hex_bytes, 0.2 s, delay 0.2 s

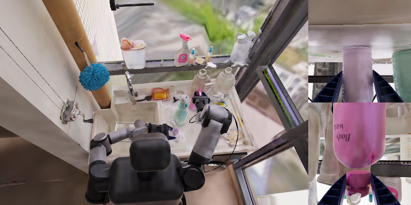R 325 1083 752, 6 37 93, -100 0 6, 41. L 140 1220 479, 84 53 5, -7 2 100, 50. Camera 1265, -1 85 52, 100 1 0

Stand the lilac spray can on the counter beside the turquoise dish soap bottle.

83180681C8008017FFD30800800800800800800B9A
